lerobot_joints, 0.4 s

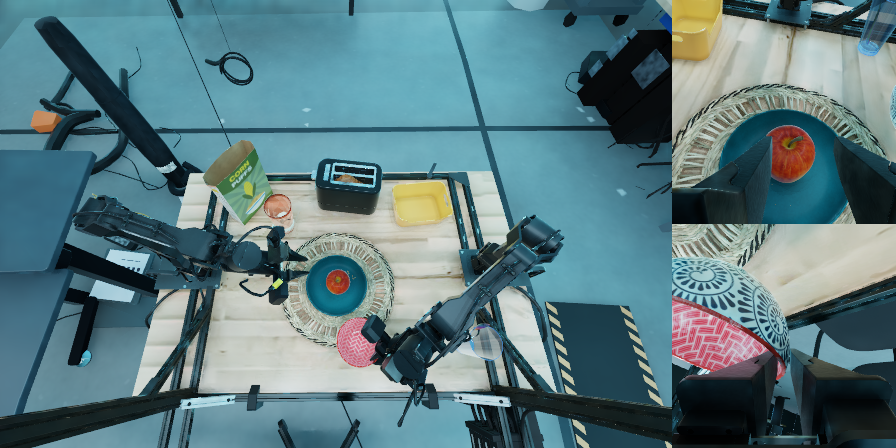R joints 39 104 74 -23 10 -13, -274 -76 146, -25 57 -78, -68 -68 -27, 8. L joints -16 66 47 -16 -15 -20, -56 103 235, 7 -85 -53, -99 -14 10, 32. Camera -264 18 933, 42 0 -91, -1 -100 -1
{"right_j1.pos": 39.4, "right_j2.pos": 104.0, "right_j3.pos": 74.2, "right_j4.pos": -23.1, "right_j5.pos": 10.3, "right_j6.pos": -13.1, "right_grip.pos": 11, "left_j1.pos": -16.1, "left_j2.pos": 65.8, "left_j3.pos": 46.7, "left_j4.pos": -15.6, "left_j5.pos": -14.9, "left_j6.pos": -19.7, "left_grip.pos": 40}

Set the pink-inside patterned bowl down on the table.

{"right_j1.pos": 37.7, "right_j2.pos": 107.7, "right_j3.pos": 84.4, "right_j4.pos": -32.3, "right_j5.pos": 19.1, "right_j6.pos": 0.1, "right_grip.pos": 0, "left_j1.pos": -12.6, "left_j2.pos": 75.9, "left_j3.pos": 58.1, "left_j4.pos": -21.0, "left_j5.pos": -5.1, "left_j6.pos": -19.3, "left_grip.pos": 41}
